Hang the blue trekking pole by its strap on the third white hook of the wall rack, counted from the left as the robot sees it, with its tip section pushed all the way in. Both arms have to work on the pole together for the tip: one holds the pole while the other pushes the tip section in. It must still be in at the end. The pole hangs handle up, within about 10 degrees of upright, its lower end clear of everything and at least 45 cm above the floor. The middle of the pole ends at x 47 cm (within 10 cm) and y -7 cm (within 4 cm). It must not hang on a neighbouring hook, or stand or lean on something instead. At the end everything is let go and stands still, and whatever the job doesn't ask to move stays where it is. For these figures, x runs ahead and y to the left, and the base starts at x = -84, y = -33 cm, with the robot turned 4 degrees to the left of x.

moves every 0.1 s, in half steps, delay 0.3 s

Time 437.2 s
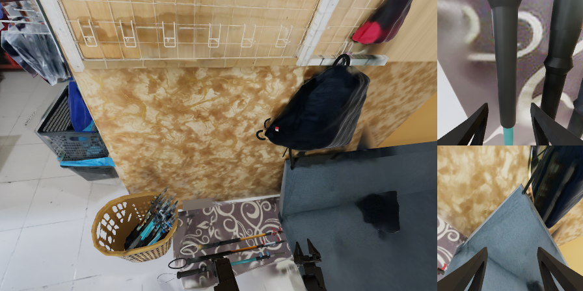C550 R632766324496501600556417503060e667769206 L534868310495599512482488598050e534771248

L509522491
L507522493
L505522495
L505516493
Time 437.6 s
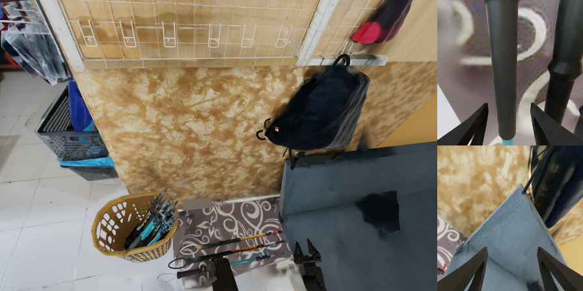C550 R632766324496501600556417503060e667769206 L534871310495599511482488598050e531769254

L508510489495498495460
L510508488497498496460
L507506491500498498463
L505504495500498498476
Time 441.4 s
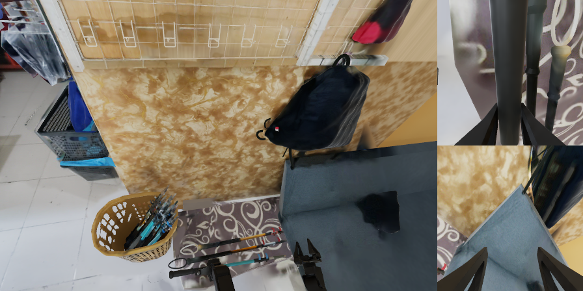C550 R632766324496501600556417503060e667769206 L524848305488596526487473595025e536775226

L475352526540508523490e462498459
L478356527537512521490
L468356527538512525490
L479354535538514525490
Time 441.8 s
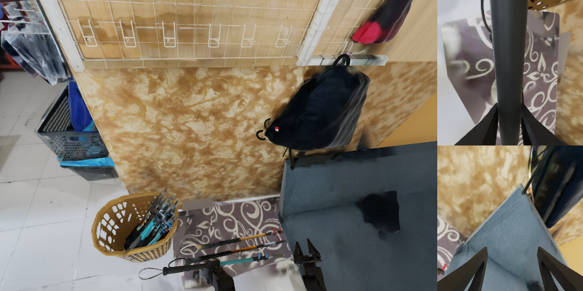C550 R632766324496501600556417503060e667769206 L520818306478583551497448585025e533775211

L494356539540514523490
L503360546539516521490
L509362549537518521490
L515366559537520521490
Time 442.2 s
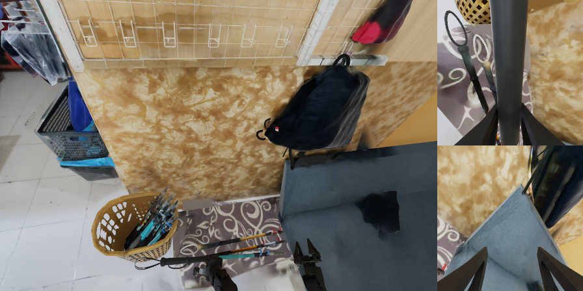C550 R632766324496501600556417503060e667769206 L517797309472570566509433574025e528775208

L524364567539520521490
L528366569537520519490
L531370564535520517490
L529366559535518519490
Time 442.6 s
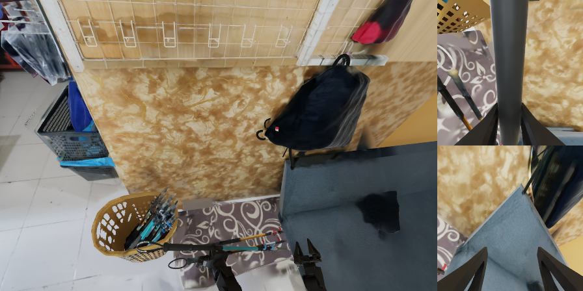C550 R632766324496501600556417503060e667769206 L520775318474551582524421557025e522775212

L530366552535518517490
L531366546531518516490
L526364543531514516490
L526356539531514516490e476472602
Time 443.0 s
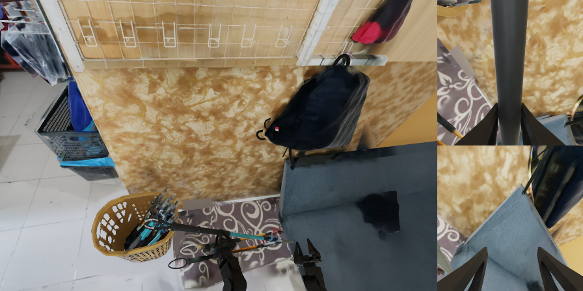C550 R632766324496501600556417503060e667769206 L527754330482532593538415537025e516773226

L525358533529512516490e479466606
L528360528526512512490
L524358525526510514490
L514378516524508513490
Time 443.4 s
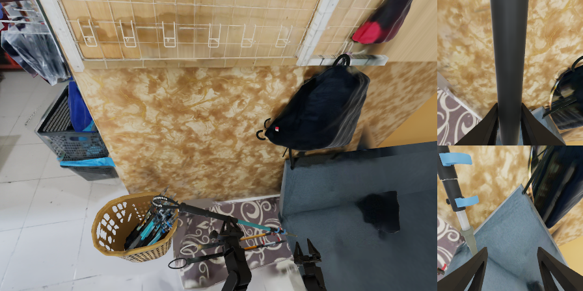C550 R632766324496501600556417503060e667769206 L534732338490518598548415520025e512769244

L509406509520506511490
L500450500511500508490e494482531
L496472499507498505490e500494514
L498488498
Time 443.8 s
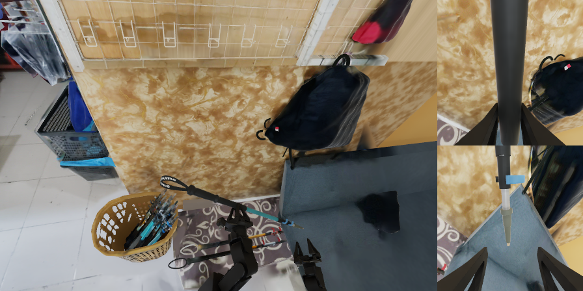C550 R632766324496501600556417503060e667769206 L539710343497506600554416506025e509761263

L500488498
L500486498
L500486498
L498488498
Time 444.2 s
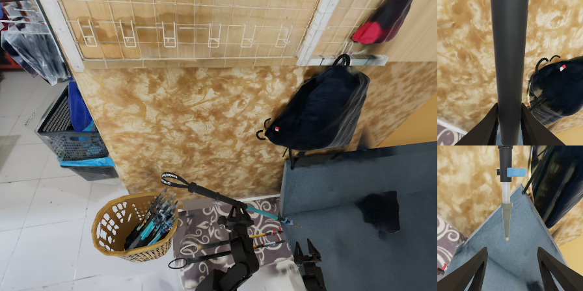C550 R632766324496501600556417503060e667769206 L539707343496504600556417505025e508759266

L498494498
L498496498
hold
hold
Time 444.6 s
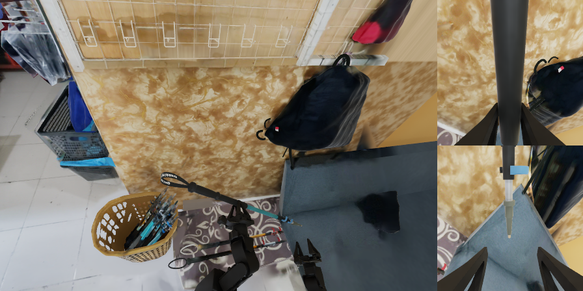C550 R632766324496501600556417503060e667769206 L539706343496503600556417504025e508758267

hold
hold
hold
R496502527502500500481
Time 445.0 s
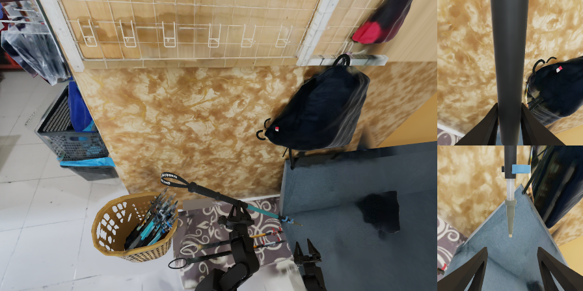C550 R632766324496501600556417503060e667769207 L539705343496502600556417504025e508758267

R494502553502498500481
R491498576502498500489
R489496576
R488504572
R486508571
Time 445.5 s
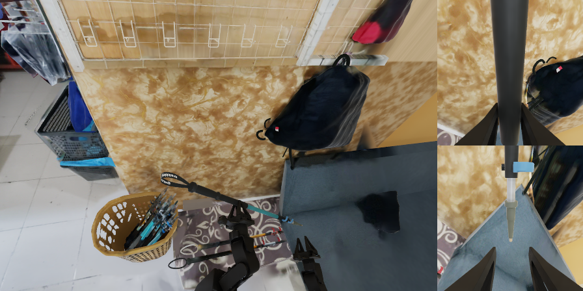C550 R632766330496500600555417502039e666769211 L539705343496502600556417504025e508758267

R488506558498500502493
R490506544498500502493
R493508521498498502463
R495508509498498502468
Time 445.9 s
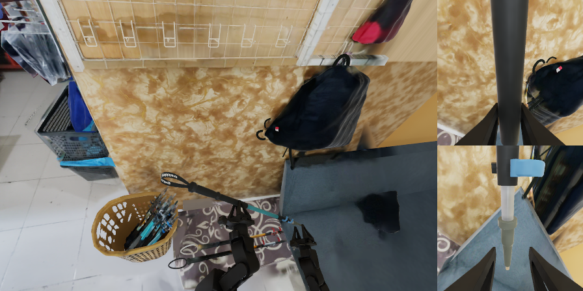C550 R631765344496499600555416501038e663769223 L539705343496502600556417504025e508758267

R496502503500500502482
R496500503500500502487 L500504500
R496500503500500502487 L500504500
R496500503500500502487 L500504500
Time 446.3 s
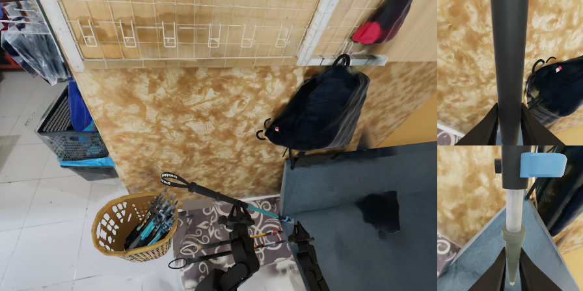C550 R630766347495500600555416503014e662768228 L539705343497502600556417503025e508758267

R482490501 L500504500
R465478499 L500504500
R453470499 L500504500
R443460498504496499490 L500504500
R449462499506496499490 L500504500
R457466498506496499490 L500504500
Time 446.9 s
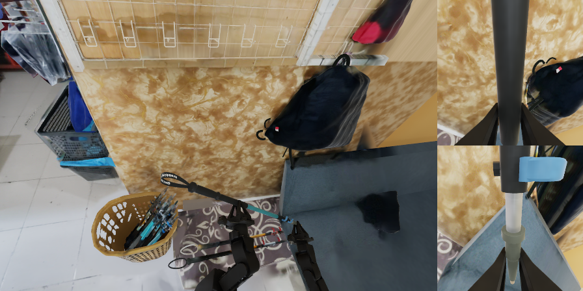C550 R628766347498502600556417503014e660769228 L539705343496502600556417504025e508758267

R473476496504496499490 L502504500
R479480497504496499490 L500504500
R486484498 L502504500
R486484498 L500504500
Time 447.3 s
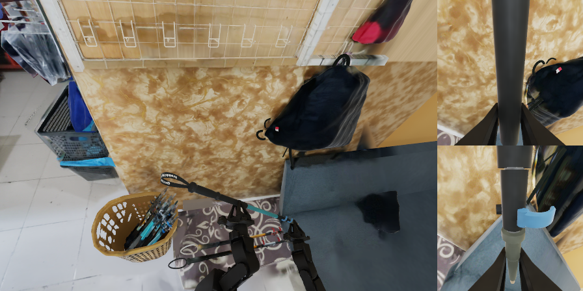C550 R622762347498502600556417503014e657769230 L539705343496502600556417504025e508758267

R486484498 L502504500
R486484498 L500504500
R486486498504496499490 L502504500
R486488498 L502506502
R488488500 L502506502
R488488500 L502506502
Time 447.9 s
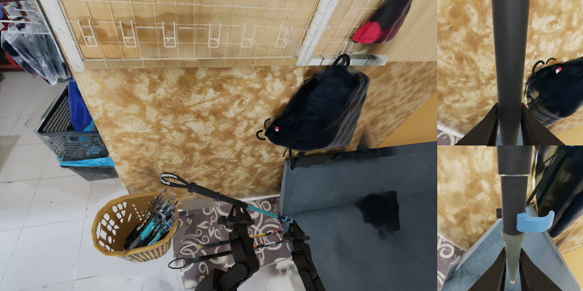C550 R622761347497502600556417503014e657769230 L539705343496501600556417503025e508758267

R488488498504498499537 L502506502
R488488498504498499537 L502506502
R490490499504498499531 L502506502
R508508501500502498511 L498504502
R514516500 L498506502
R512514500 L498504500
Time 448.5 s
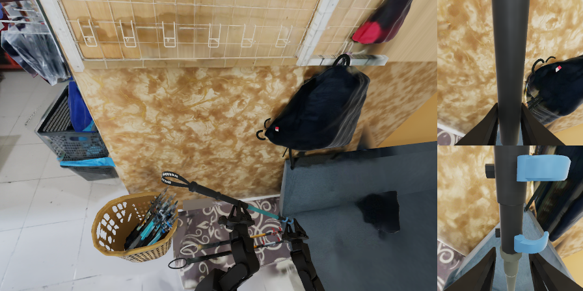C550 R618758347495499600557418502049e656769230 L539705343497502600556417503025e508758267

R508514501 L498504500
R506512499 L498504500
R506512469 L498504500
R507508438 L500504500
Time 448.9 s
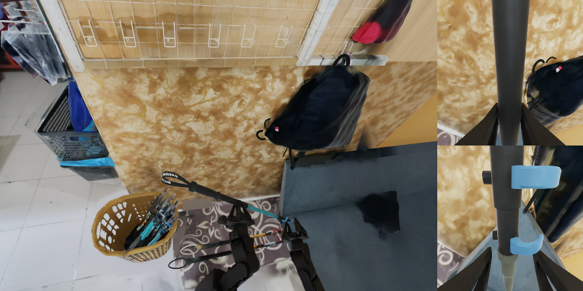C550 R618758347495499600556417502050e656769230 L539705343497502600556417503025e508758267

R505506441 L500504500
R503498437 L485492510501500506490
R501476435 L471480520500500512490
R498472434 L465472523502498514490
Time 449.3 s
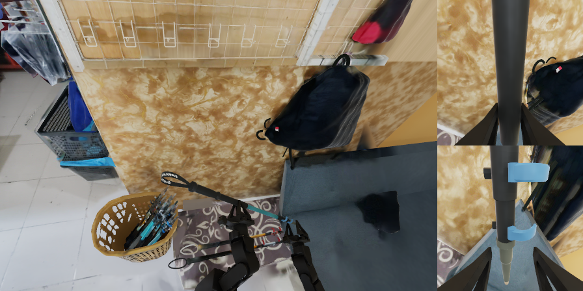C550 R620758342495499600556417502050e658770227 L539705343496502600556417503025e507758267

R496466432 L444450534503496520490e446454532
R496448432 L434442546499500524490e432440532
R496444444 L416434551504492526490
R494458460 L418440546503492524490
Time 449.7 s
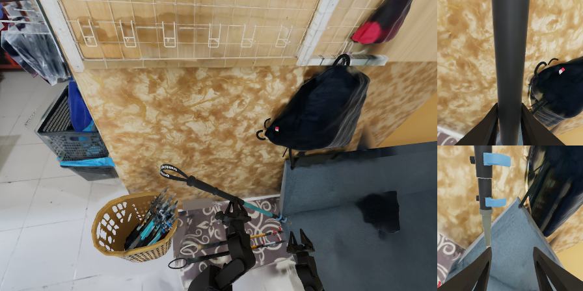C550 R621755331496500600556417502050e661771218 L536702346498503600562422503025e501753270

R494476473 L441456539499498520490
R495490480 L441456539499496518490
R496500486 L435450538501494520490
R497510492 L437450538501496520490
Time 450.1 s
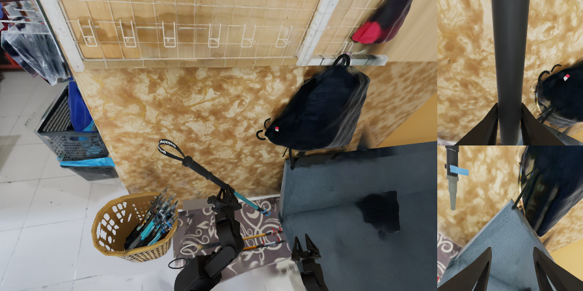C550 R621746324497498600555416500050e663770214 L524692355498503600574433503025e489742274

R497510492 L435454538499496520490
R497510492 L435452538499494520490
R497510492 L435452538501494520490
R497508492 L437454538501496520490e470456502
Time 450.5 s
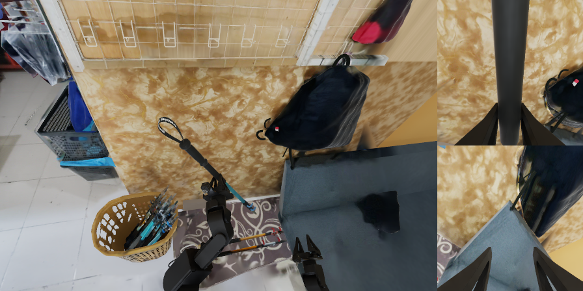C550 R621744322496497600555416500050e664770213 L514683363498503600584446503025e479730276

R497506496 L435458538499496520490
R498504498 L434454536499494518490
L430450534499494518490
L431450536499494520490
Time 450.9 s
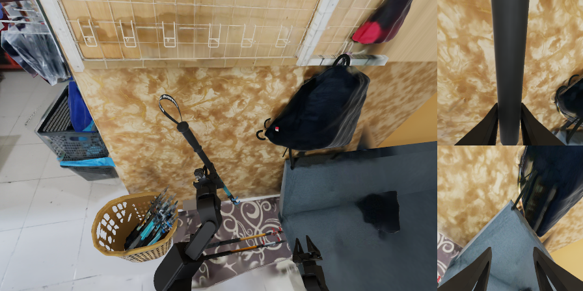C550 R621745322496498600555417501050e664770212 L506676370498503600590457503025e473722276

L433456536499494518490
L433456536499494518490
L431456536499494518490
L428452535501494518490
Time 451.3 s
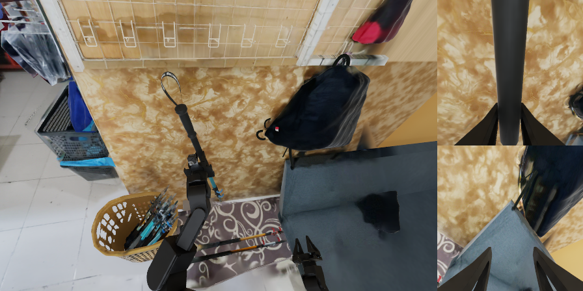C550 R621745322496498600555417501050e664770212 L496667377497503600596471504025e469712277

L428454533500494516490
L433460528500494514490
L441466523500492512490
L448474518499494508490
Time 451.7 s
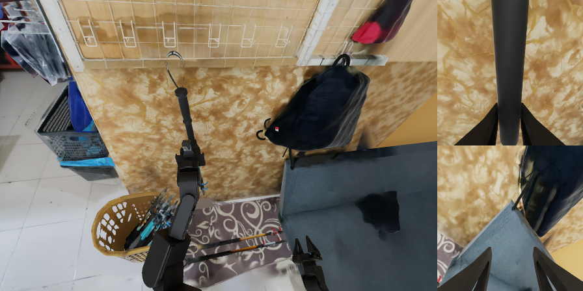C550 R621745322496499600556417501050e664770212 L487659384498503600599485503025e467703278

L459476512501496506490
L465478509501494506490
L469480507501494506490
L474478504
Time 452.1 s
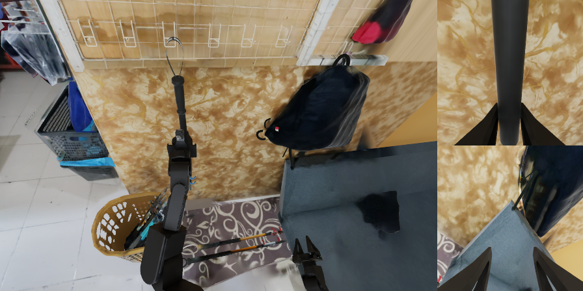C550 R621745322496499600556417501050e664770212 L479654389496504600600493504025e466696279

L476482503503498504490
L478482503
L476482503501496504490
L478482503
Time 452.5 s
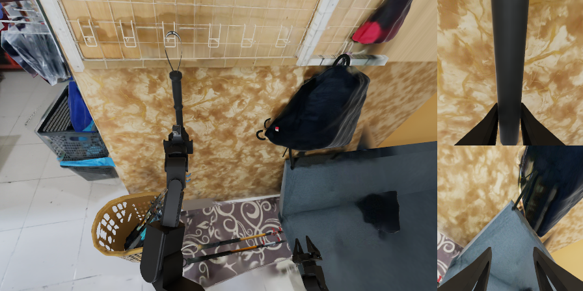C550 R621745322496499600556417501050e664770212 L476652391495504600600497505025e467693280

L486484500e503500504
L492490497
L493490495
L502496500
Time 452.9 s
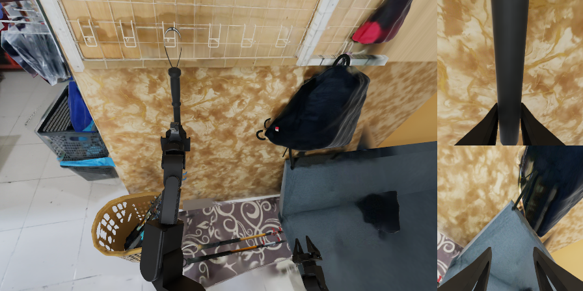C550 R621745322496499600556417501050e664770212 L473650393494505600600500506025e467691280

hold
hold
hold
hold
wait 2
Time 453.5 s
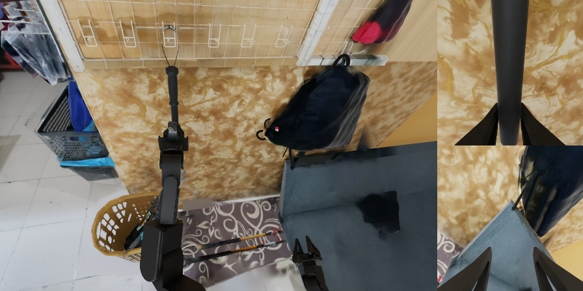C550 R621745322496499600556417501050e664770212 L471649392493504600600500507025e467691280

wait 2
L493504509
L486508518
L484508531
L485508537
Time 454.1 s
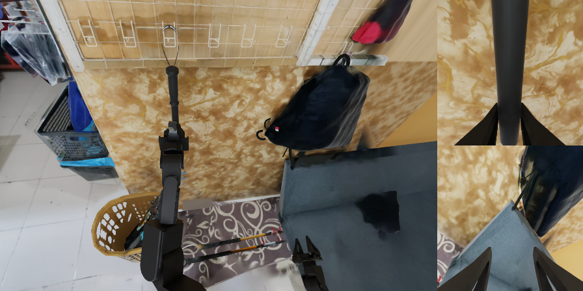C550 R621745322496499600556417501050e664770212 L472649392493503600600500507025e467691281

L490508540
L494512541
L494518541
L491522538
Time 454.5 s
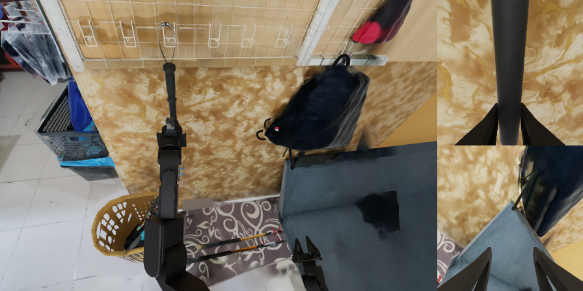C550 R621745322496499600556417501050e664770212 L469649398493502600600499507025e469689283

L492534529
L493538519
L497528510
L501532508
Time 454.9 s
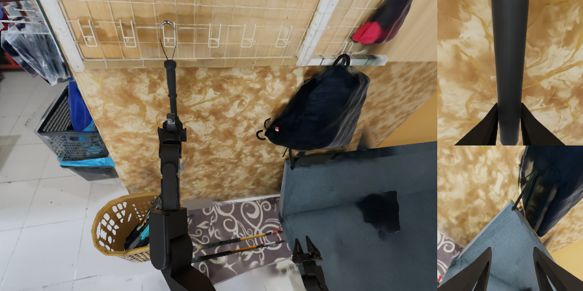C550 R621745322496499600556417501050e664770212 L468651405493502600600499507025e473686287

L503532506
L505534505
L505530503
L505520503
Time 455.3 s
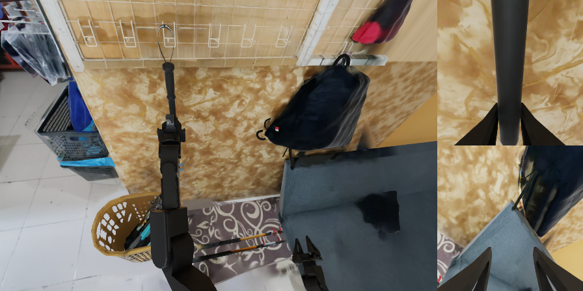C550 R621745322496499600556417501050e664770212 L467655407492502600600498508025e474686288

L504516501
L504518499
L504522499
L504512499
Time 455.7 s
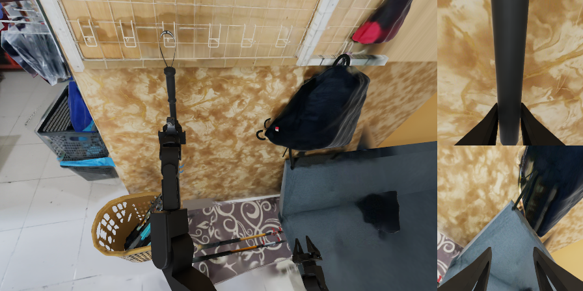C550 R621745322496499600556417501050e664770212 L467659407492503600600499508025e474688288

L500508498
L500506498
L500506498
L500506498
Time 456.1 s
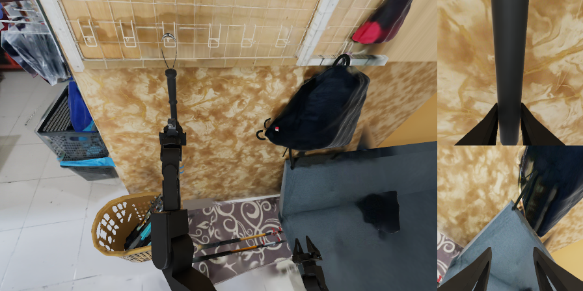C550 R621745322496499600556417501050e664770212 L468661408492503600600499508025e474689288

L500506498
L500506498
L502504498
L502504500
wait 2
L500504500
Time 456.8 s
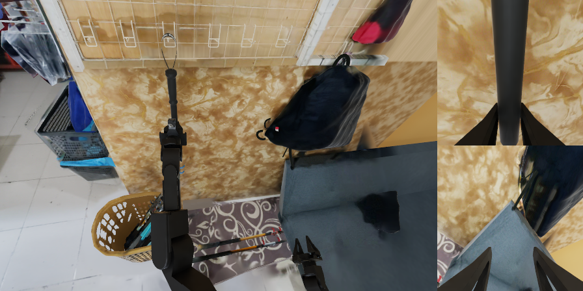C550 R621745322496499600556417501050e664770212 L468661408493503600600499507025e474689288

hold
L500502500500502502531
L500502500500500500531
L494506499500498500528
L494508501498498500509
L494508501
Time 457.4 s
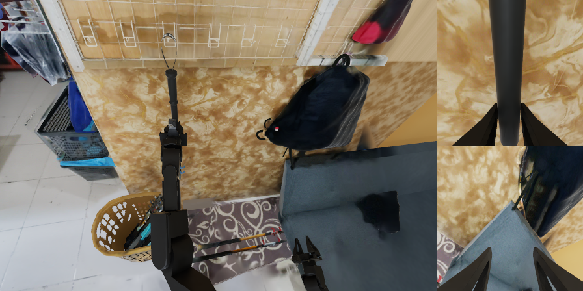C550 R620745322495499600556417501050e664770212 L469660407494502600600500506037e474689288

L494508501
L496506501
L500504470500500500516
L501504439500500500516
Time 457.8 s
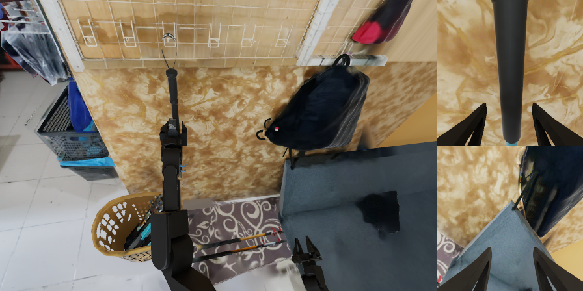C550 R620745322495499600556417501050e664770212 L469660407494502600600500506054e473689287

L505498435503502504510
L508488434
L515486437
L513490437504502501500
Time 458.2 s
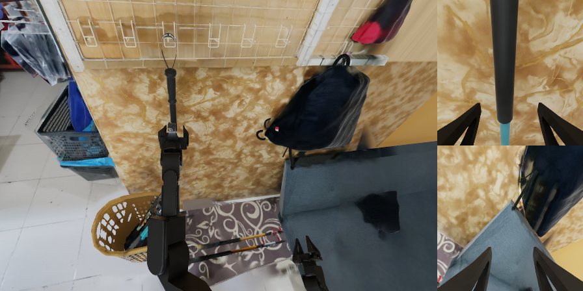C550 R621745322496499600556417501050e664770212 L468663400492505600600500508069e469694282

L507496463
L510496470
L506496471
L501502467
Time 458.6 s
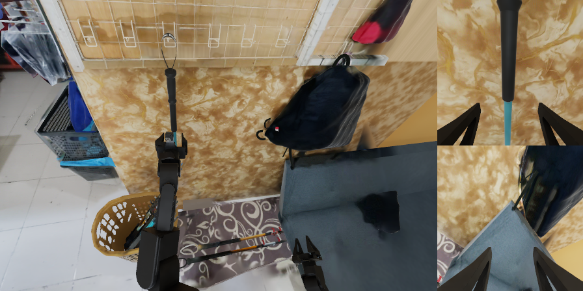C550 R620745322495499600556417501050e664770212 L469661390492504600600500508069e464697276

L500498472
L503498477
L503500479
L499502480
